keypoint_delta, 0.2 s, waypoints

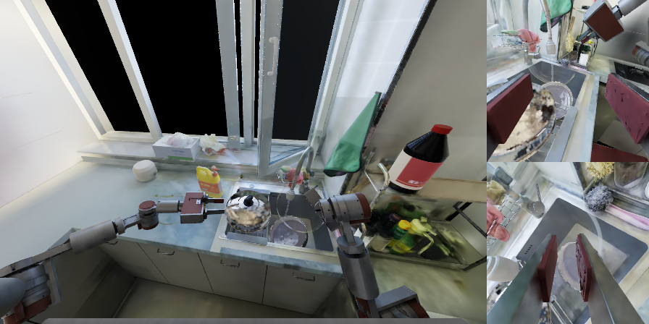R 322 583 458, 35 72 60, 47 41 -78, 16. L -113 557 458, 98 17 14, 16 -17 -97, 62. Base. Camera 1034, -2 58 82, 100 3 0

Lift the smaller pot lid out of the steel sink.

R495503493489500505498502500 L500500500501499496499501504 B500500500
